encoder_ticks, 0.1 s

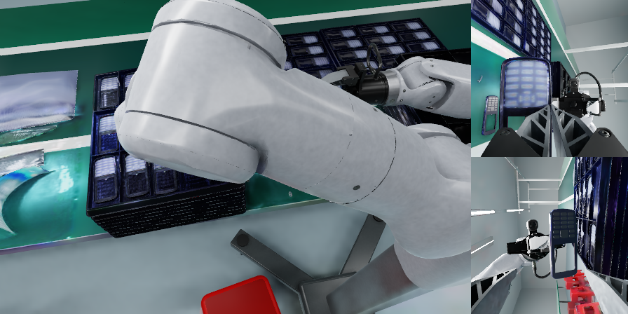R joints -46 -59 20 -104 143 26 -3, 321 195 274, -2 100 -1, 0 -1 -100, 65. L joints 101 35 -46 -100 -133 30 -71, 318 308 279, 40 -86 -33, 1 -36 93, 1. Camera -125 440 762, 55 -9 -83, -17 -99 -1
1525,1379,2281,863,3675,2345,2014,65,3198,2446,1522,905,539,2392,1238,1

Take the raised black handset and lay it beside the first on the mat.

1525,1379,2281,863,3675,2345,2014,66,3198,2394,1524,878,493,2385,1224,0
